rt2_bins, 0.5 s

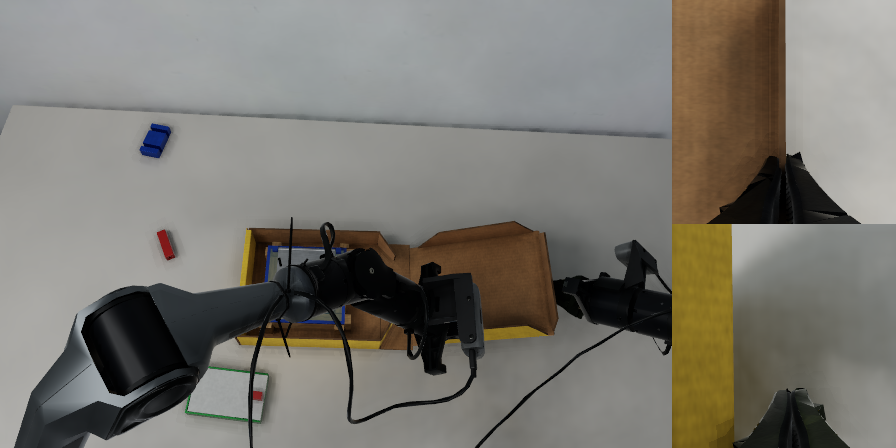R 320 -313 54, 40 67 -62, 2 -69 -73, 0. L 246 -192 72, -3 -72 -69, -100 -1 5, 3. Camera 14 -31 821, 45 3 -89, 6 -100 0

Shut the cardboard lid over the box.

0 128 130 128 128 128 128 255 128 128 128 128 128 128 255
